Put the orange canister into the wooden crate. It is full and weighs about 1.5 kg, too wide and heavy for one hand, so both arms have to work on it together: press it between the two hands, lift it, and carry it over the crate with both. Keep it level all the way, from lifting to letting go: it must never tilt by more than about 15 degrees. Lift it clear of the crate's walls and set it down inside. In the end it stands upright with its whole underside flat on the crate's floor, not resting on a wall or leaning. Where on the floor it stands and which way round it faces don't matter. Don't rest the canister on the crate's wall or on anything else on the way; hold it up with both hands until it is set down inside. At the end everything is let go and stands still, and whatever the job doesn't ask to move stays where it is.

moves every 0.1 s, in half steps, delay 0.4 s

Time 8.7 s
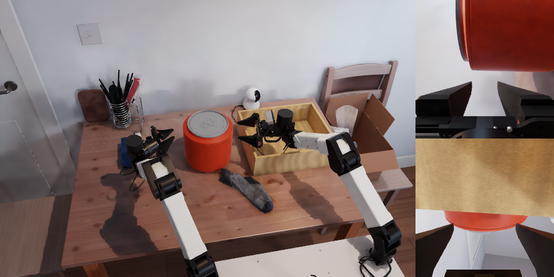C544 R531744512400501502498498400088 L467746508573500569502600498039

R479502503 L522496504
R480504499 L520496503
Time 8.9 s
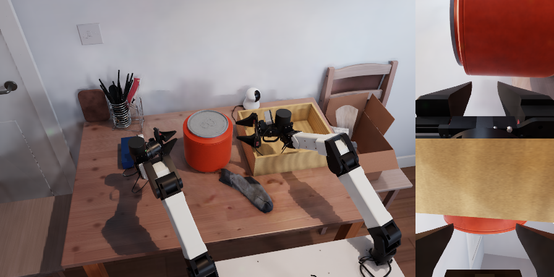C544 R529745511400501502498498400088 L470748507573501568502600497039

R488502500 L510494504
R490500496 L506492503502500502500
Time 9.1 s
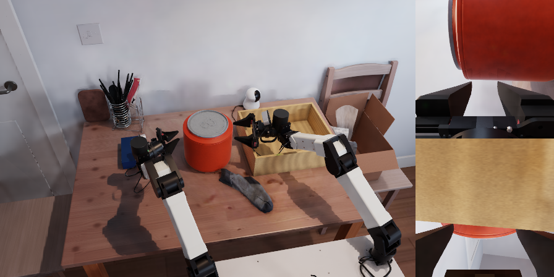C544 R527744511400501501499498400088 L472748508573501568502600497039

R491498494500500500500 L508492501
R487496490 L512492502500502500500
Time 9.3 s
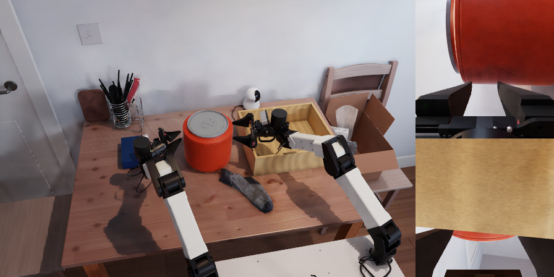C544 R525745511400501500499498400088 L474748508574501568502600497039

R484494485500498500500 L516492503
R484496487 L516490503
